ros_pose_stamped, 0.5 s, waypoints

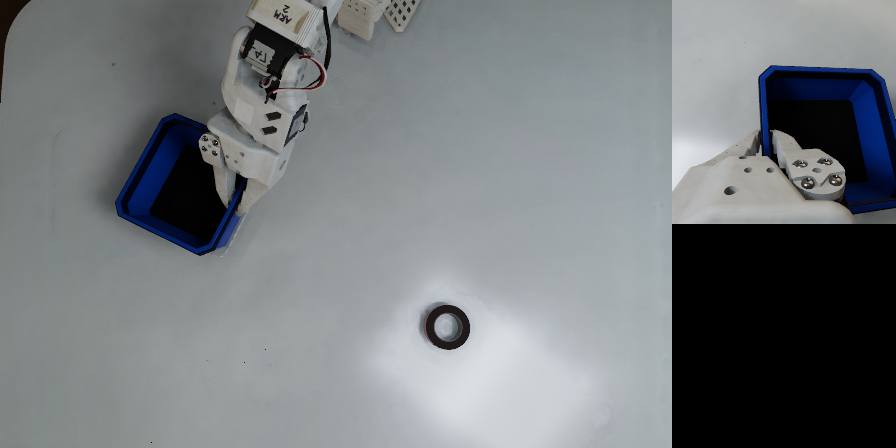R 219 -159 78, 51 -36 -78, -56 -83 2, 4. Camera 333 -53 568, -16 -1 -99, 7 100 -2
pose: {position: {x: 0.2189, y: -0.1595, z: 0.0785}, orientation: {x: 0.902, y: -0.276, z: 0.314, w: 0.105}}
gripper: {position: 0.0038}

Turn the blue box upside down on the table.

pose: {position: {x: 0.2279, y: -0.1491, z: 0.0870}, orientation: {x: 0.920, y: -0.048, z: 0.335, w: 0.196}}
gripper: {position: 0.0000}
